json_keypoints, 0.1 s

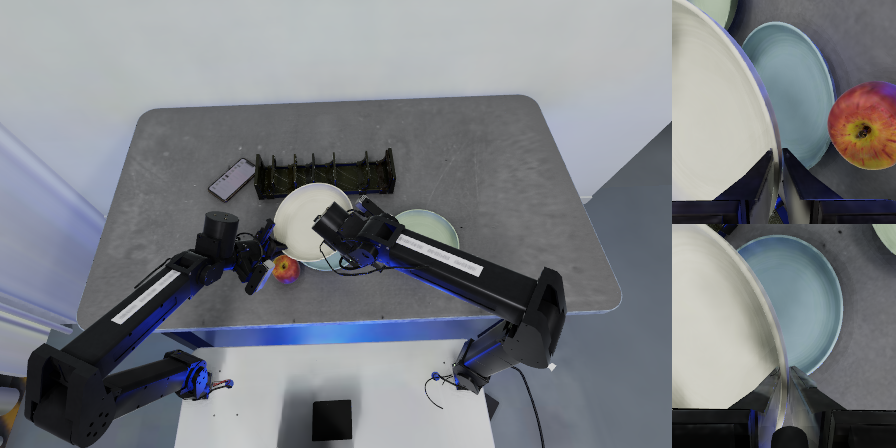R 262 -35 169, 48 14 -87, -53 -74 -41, 5. L 275 106 132, 40 -64 -65, -41 51 -75, 5. Camera -96 -18 889, 49 0 -87, -3 -100 -1
{"right": {"points": [205.0, -51.7, 273.1, 268.8, -25.9, 174.0, 255.5, -44.3, 163.8]}, "left": {"points": [226.1, 183.1, 210.5, 269.3, 112.8, 122.5, 279.8, 99.8, 141.7]}}

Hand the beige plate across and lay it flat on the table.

{"right": {"points": [204.3, -51.8, 272.9, 275.0, -16.6, 179.1, 248.0, -53.9, 158.4]}, "left": {"points": [226.9, 183.2, 210.5, 271.3, 111.5, 124.6, 279.5, 101.2, 139.7]}}
